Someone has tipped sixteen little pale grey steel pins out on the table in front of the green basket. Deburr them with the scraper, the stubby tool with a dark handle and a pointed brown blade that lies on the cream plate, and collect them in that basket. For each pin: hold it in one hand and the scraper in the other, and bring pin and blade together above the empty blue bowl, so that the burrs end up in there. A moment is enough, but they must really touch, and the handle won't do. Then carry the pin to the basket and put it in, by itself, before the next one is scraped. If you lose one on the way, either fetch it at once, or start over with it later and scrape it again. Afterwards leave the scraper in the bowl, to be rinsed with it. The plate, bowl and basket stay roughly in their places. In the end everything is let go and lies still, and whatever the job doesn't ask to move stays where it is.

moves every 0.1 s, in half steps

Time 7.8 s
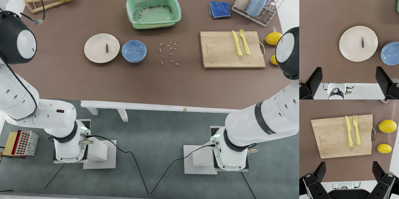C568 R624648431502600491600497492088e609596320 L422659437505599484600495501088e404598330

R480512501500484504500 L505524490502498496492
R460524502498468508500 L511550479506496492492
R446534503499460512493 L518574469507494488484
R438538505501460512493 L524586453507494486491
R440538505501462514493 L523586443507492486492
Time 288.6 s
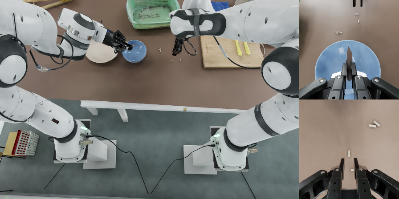C568 R536716403483598489513514598021e596596317 L479711408576564503505500400011e404595317

R504498496
R502500496
R502502496
R502504498
R502504498
R504526494504500494500
R505546490507500486500
R505562490513500481500
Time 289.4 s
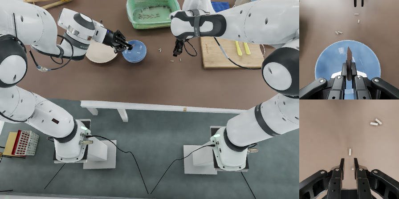C568 R537717402485598489513513598021e596595317 L479711408576564503505500400011e404595317

R500566492515502477500
R492560496515502481500
R490554501513502481500
R490548505513502483500
R490542507513502483500
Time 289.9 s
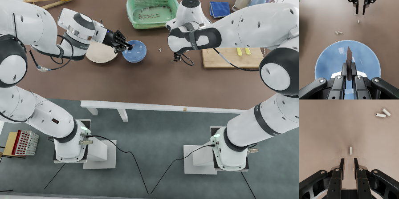C568 R538725400496600496515505599021e594596318 L479711408576564503505500400011e404595317

R488540507511500489500
R486536507510500493500
R486534507506500496500
R488532509506500498500
R486530509506500498500
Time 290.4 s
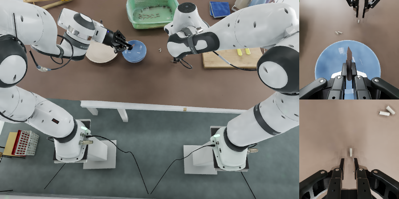C568 R538728400499600497515503599021e593597319 L479711408576564503505500400011e404595317

R486530509506500498500
R488526509506500498500
R488522509506500498500
R488520509506500498500
R488518509506500498500
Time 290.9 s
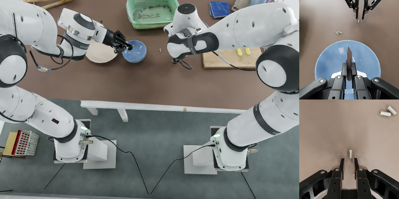C568 R538729400499600498514502599021e593597320 L479711408576564503505500400011e404595317

R488518509506500498500
R488516505
R490512501
R494506500
hold
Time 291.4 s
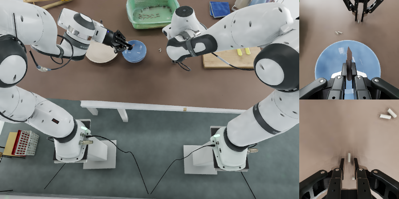C568 R537731401500600500514500599021e592597322 L479711408576564503505500400011e404595317

hold
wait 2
R498502502500502500486
R498502502500502500486
R498502502500500500480
R500498500500500500493
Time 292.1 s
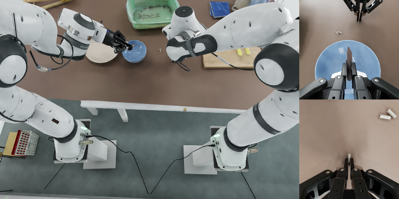C568 R537731401500600500515500599005e592597321 L479711408576564503505500400011e404595317

R500496500500500500494
R500494500
R500488500
R500482500
R488462503499496510497
R476442505499494522497
R450430509499490528497
R435424513500490530497
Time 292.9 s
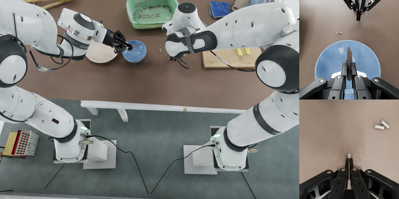C568 R532727402491600500513501599004e593597320 L479711408576564503505500400011e404595317

R429430514499490528497
R421436514499490528497
R417440514499488528497
R415442514500488530497
R409448517500488530497
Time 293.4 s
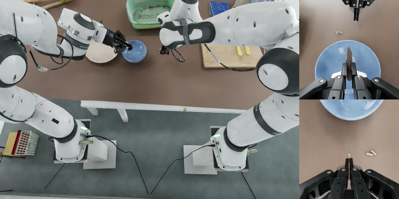C568 R518716405475597500507502600004e592597319 L479711408576564503505500400011e404595317

R405454521500488530497
R401460523500490530497
R397470521500488532497
R399478517500488532497
R409484515500490530497
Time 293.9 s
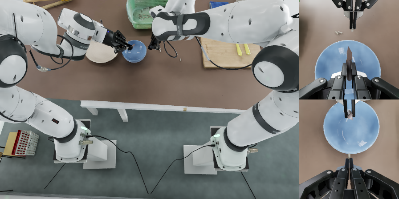C568 R502711407460591499502501600004e590598322 L479711408576564503505500400011e404595317

R422488510500490530497
R434488507502490530497
R446486507501490528497
R460486506503492522497
R466482508503494518497
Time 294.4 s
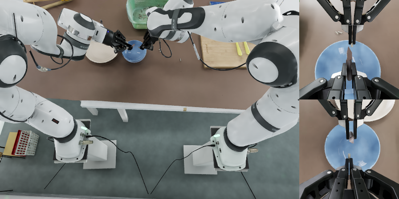C568 R492711407448585498497501600004e588600326 L479711408576564503505500400011e404595317

R470480508501496514497
R470476508501496512497
R476478507501498512497
R476478507501498510497
R474478507500498508497
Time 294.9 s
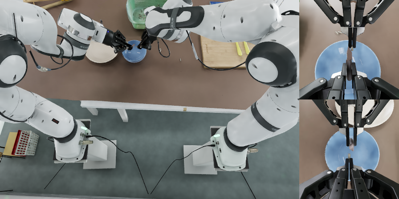C568 R489709407446584498497500600004e588600326 L479711408576564503505500400011e404595317

R478480507500498508497
R480482507500498508497
R486486507498498506497
R488488507498498506497
R488488507498498506497
R488488505498498506497
R490488505498498506497
R490488505498498506497
R490488505498498506497
R490488505498498506497
R490488505498498506497
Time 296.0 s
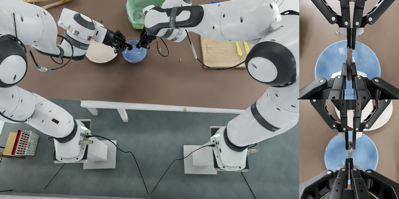C568 R488708408445583498496500600004e587600327 L479711408576564504505500400011e404595317

R490488505498498506497
R492490502
R492490502
R494490502
R494490500
R494490500
R494490500
R494490500
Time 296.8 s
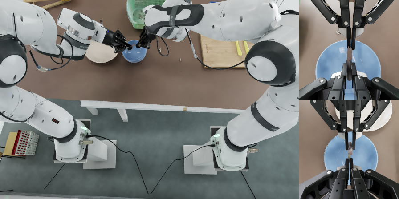C568 R487708408444583498496500600004e587601327 L479711408576564504505500400011e404595317

R494490500
R494490500
R494490500
R494492500
R494492500 L502504498
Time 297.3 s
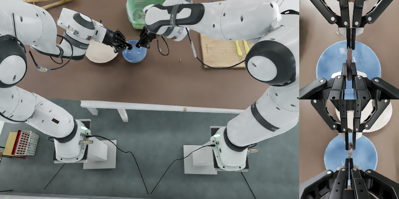C568 R487708408443582497495501600004e588601327 L479710409577564504505500400011e404595317

R494492500 L502504498
R494494500 L502504498
R513496513500508498497 L502504498
R533498524496516494497 L502506496
R550498547496524492497 L502506496
R568496571495528490497 L502506496
R567500567497524490497 L502506494
R569506567495520486497 L500506498
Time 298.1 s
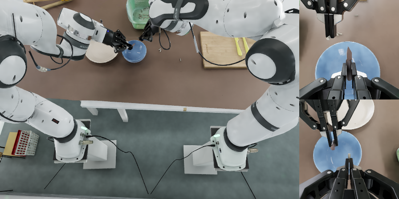C568 R492704418443582502507502600004e589601328 L480710408577564503505500400011e404595317

R569514565493518484497 L498506500
R570516573493518484497 L496506502
R557522559493514486497 L496506502
R557524561493516486497 L496506502
R560524567493516486497 L496506502
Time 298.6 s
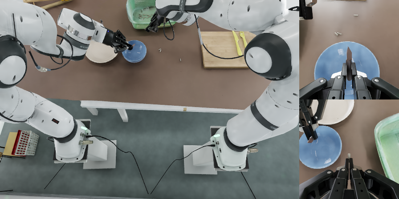C568 R500702429445583506516504599004e590602331 L480710408577564503505499400011e404595317

R564522575493518486497 L496506502
R557522559493514486497 L496504504
R559522561493514486497 L496504504
R559522565493516486497 L496504504
R564520575493518486497 L496504504
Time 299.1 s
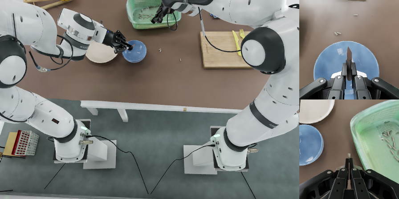C568 R508700443448585509526506596004e590604337 L480710407577564503505499400011e404595317

R557524559493516486497 L496504504
R557524563493516486497 L496502506
R560524567493516486497 L498502506
R564522577495518486497 L498502506
R555524561495514486497 L498502506
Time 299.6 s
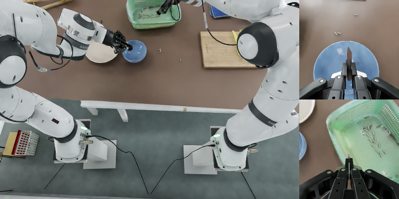C568 R515698456450586512535507593004e590608343 L480710407577564503505499400011e404595317

R551538565495516486497 L498502506
R546550570493518486497 L498502506
R546560580493520486497 L498502504
R537556560493516486497 L498502504
R521574549495516486497
